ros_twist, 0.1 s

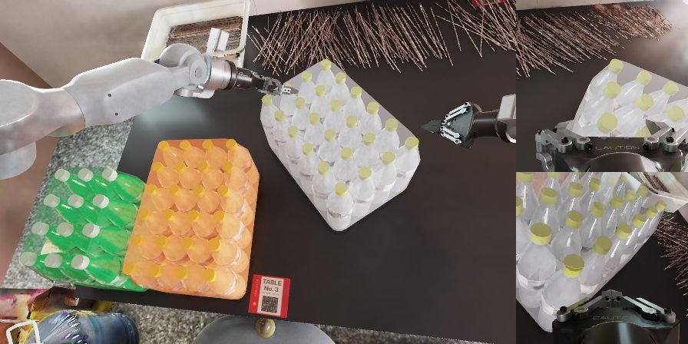R 600 -420 199, 44 59 -68, 90 -23 38, 0. L 725 -92 225, 34 -66 -67, -65 -68 34, 101. Camera 154 -211 858, 43 23 -87, 11 -97 -21

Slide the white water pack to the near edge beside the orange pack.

right_twist: {linear: {x: -0.037, y: 0.039, z: -0.012}, angular: {x: 0.05, y: 0.01, z: 0.08}}
right_gripper: {position: 0.000}
left_twist: {linear: {x: -0.034, y: -0.032, z: 0.001}, angular: {x: 0.00, y: 0.00, z: 0.00}}
left_gripper: {position: 0.101}
